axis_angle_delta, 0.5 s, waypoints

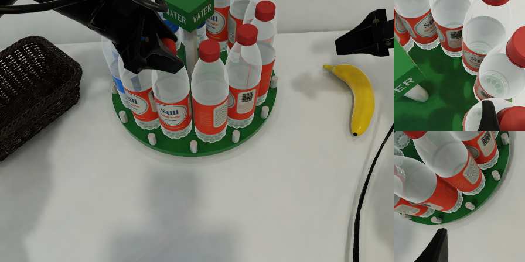R 349 -224 251, 43 52 -73, 43 -83 -34, 100. L 342 58 254, 12 -63 -76, -98 -18 -1, 47. Camera -8 10 587, 54 3 -84, -1 -100 -4

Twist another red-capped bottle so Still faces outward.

right position: 0.0 0.0 0.0; rotation: 0.00 0.01 1.00 0.4
left position: -0.9 -2.5 3.0; rotation: -0.09 -0.09 0.99 23.0; gripper: 4.7
